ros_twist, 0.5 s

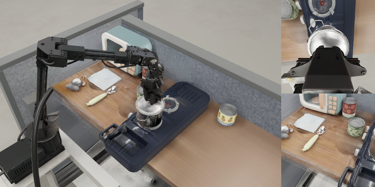R 303 -182 152, 0 0 -100, -10 -99 0, 16. Camera -196 -623 787, 53 52 -68, 70 -71 0

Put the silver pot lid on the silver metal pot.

twist: {linear: {x: 0.001, y: -0.001, z: -0.013}, angular: {x: -0.01, y: 0.01, z: 0.00}}
gripper: {position: 0.027}
